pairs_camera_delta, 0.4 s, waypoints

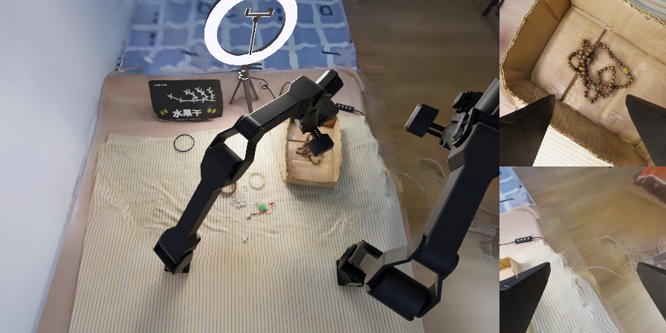R 447 -76 652, 39 -20 90, 84 46 -27, 86. L 177 -97 887, 20 29 94, 43 84 -35, 71. Camera 831, 2 -48 -88

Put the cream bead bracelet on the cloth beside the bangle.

R: position x=+0 y=+0 z=+0 rotation rx=+0.1 ry=+0.1 rz=+0.1 | L: position x=-136 y=+87 z=-36 rotation rx=-10.4 ry=-12.5 rz=-4.2 grip=+1
